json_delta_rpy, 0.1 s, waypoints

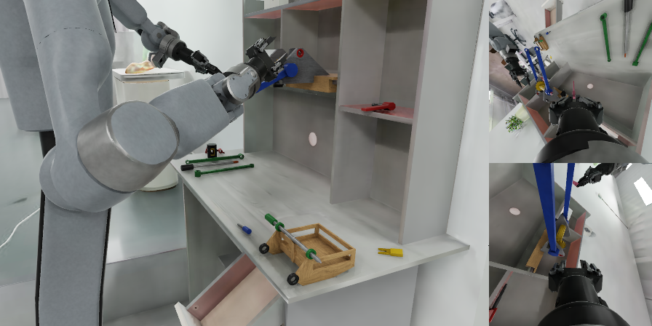R 495 -15 427, 74 56 37, -56 20 80, 45. L 469 347 341, 61 -66 -43, 37 73 -58, 9. Camera 25 -881 410, 38 88 -28, 92 -40 0

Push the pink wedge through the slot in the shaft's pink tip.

{"right": {"position": {"x": -0.2, "y": 0.4, "z": 0.1}, "rotation": {"roll": 0.0, "pitch": 0.2, "yaw": 0.0}, "grip": 0.44}, "left": {"position": {"x": 1.3, "y": -10.5, "z": 5.2}, "rotation": {"roll": 1.6, "pitch": -2.2, "yaw": -2.6}, "grip": 0.00}}
